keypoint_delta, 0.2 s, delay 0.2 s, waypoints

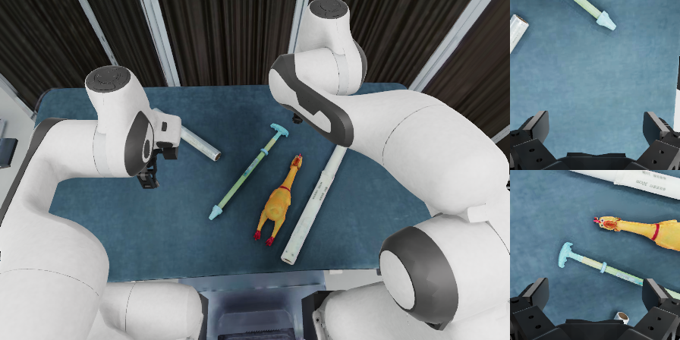R 139 749 541, -1 100 5, -25 5 -97, 85. L -227 754 357, -1 100 0, 2 0 -100, 85. Camera 1057, 2 91 42, 100 -2 0

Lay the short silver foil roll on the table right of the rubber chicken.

R373559588508500497485499504
